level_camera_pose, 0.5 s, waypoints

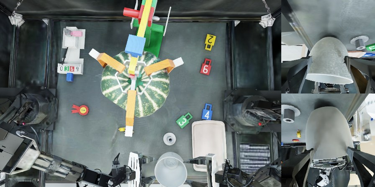R 180 732 -237, -75 66 -2, 2 -1 -100, 63. L 56 767 -237, 71 71 0, 2 -2 100, 62. Camera 853, 0 100 9, 100 0 0
R545683191425566498502499400063 L514692191571571500502498600062

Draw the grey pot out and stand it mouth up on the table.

R545683191425567498502499400062 L514691191571571500502497600061
